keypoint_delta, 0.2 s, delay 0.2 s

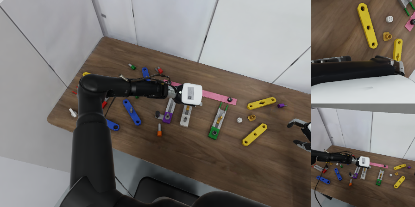R 529 678 204, -26 94 23, -27 -30 91, 47, tips -49 123 171, -44 187 168, -39 122 101, -55 121 97, -76 122 92. L 155 752 378, 8 96 25, 96 -1 -28, 36, tips 30 129 177, 28 181 175, 27 120 107, 46 120 106, 67 124 106. Camera 807, 0 90 44, 100 0 0

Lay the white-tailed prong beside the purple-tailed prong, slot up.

R500498501498498505500501497t500499500i500500500 L505530498485501502516501494t500500500i500500500
